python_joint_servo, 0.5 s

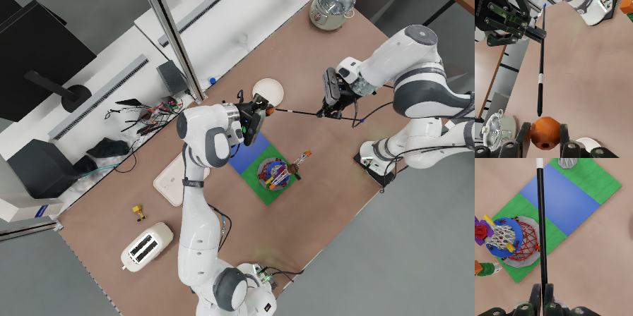R joints 30 -23 0 -119 15 109 -18, 391 -223 456, 5 30 -95, 74 -65 -17, 5. L joints -1 43 -60 -61 -13 115 130, 537 -63 495, -26 -79 -55, -32 61 -72, 28. Camera 409 205 1181, 10 -9 -99, -68 -74 0
right.servo_j([0.526, -0.405, 0.001, -2.083, 0.260, 1.896, -0.319])
right.gripper.move(0.005)
left.servo_j([-0.024, 0.746, -1.050, -1.073, -0.227, 2.010, 2.262])
left.gripper.move(0.028)

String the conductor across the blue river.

right.gripper.move(0.000)
left.servo_j([-0.015, 0.749, -1.064, -1.080, -0.258, 2.025, 2.267])
left.gripper.move(0.000)
